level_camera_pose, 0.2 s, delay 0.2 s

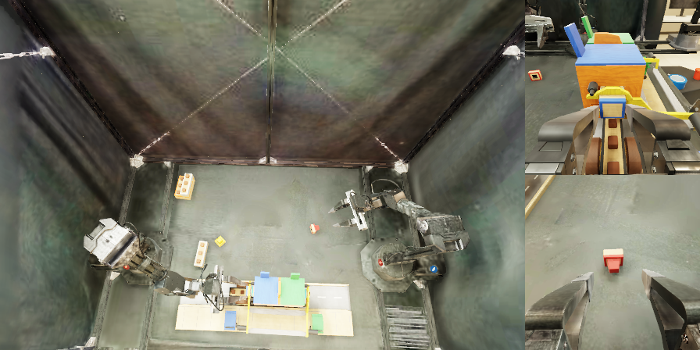R 274 1145 370, -85 48 -19, -22 0 98, 48. L -64 1127 106, 97 23 -5, -5 0 -100, 30. Camera 1240, 0 90 44, 100 0 0
R569786343415548481478500598048 L484782276597523495495500400030

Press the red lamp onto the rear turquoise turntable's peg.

R567796341414548480479503598049 L484782277597523495495501400000
